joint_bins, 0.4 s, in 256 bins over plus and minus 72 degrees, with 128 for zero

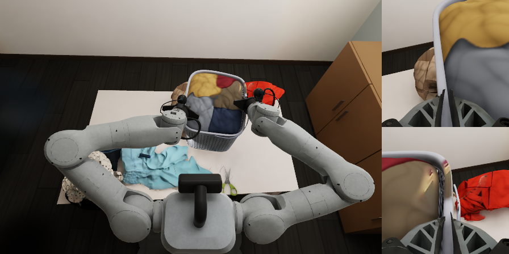R joints -130 22 145 -123 145 16 -55, 514 -221 424, 81 5 -58, -7 -98 -17, 8. L joints 133 47 -154 -127 -152 10 59, 466 50 427, 78 -15 -60, -23 -97 -6, 9. Camera -121 36 1251, 50 -1 -87, 1 -100 2

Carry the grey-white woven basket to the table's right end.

133 98 124 135 108 157 142 0 137 163 119 146 120 114 134 0
